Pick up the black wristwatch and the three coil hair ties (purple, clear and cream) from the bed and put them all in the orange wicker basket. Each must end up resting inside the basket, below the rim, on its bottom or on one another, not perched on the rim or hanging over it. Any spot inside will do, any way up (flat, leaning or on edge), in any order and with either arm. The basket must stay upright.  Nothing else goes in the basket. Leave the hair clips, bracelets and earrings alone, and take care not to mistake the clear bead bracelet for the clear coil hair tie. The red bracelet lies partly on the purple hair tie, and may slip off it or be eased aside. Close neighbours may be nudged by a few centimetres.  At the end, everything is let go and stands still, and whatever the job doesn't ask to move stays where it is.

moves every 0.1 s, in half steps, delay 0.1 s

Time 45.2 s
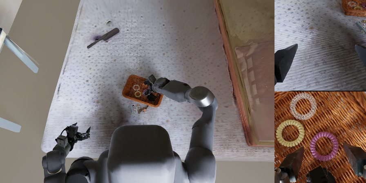C564 R514834418472591531574500567067e579706341 L416783336522560577596499473088e424740191

R502388480
R505392463
R511410433
R514422417
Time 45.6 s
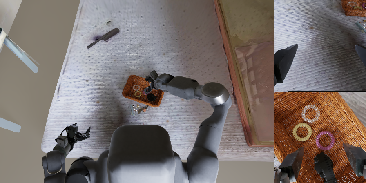C564 R516815413473591531575500567067e589693338 L416783336522560577596499473088e424740191

R507456441e540454477
R498482478e510474493
R502496498
hold
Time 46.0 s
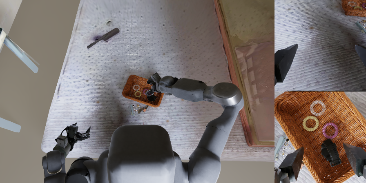C564 R517808404472591531574500567067e596685334 L416783336522560577596499473088e424740191

R498498498
hold
hold
hold
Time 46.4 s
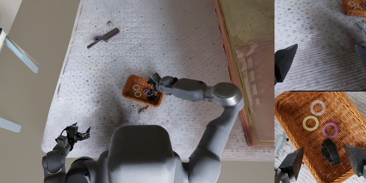C564 R517808404472591531574500567067e596685334 L416783336522560577596499473088e424740191

hold
hold
hold
hold
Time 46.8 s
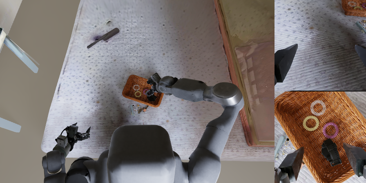C564 R517808404472591531574500567067e596685334 L416783336522560577596499473088e424740191

hold
hold
hold
hold
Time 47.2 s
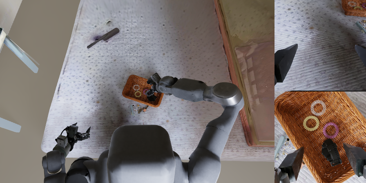C564 R517807404472591531574500567067e596685334 L416783336522560577596499473088e424740191

done
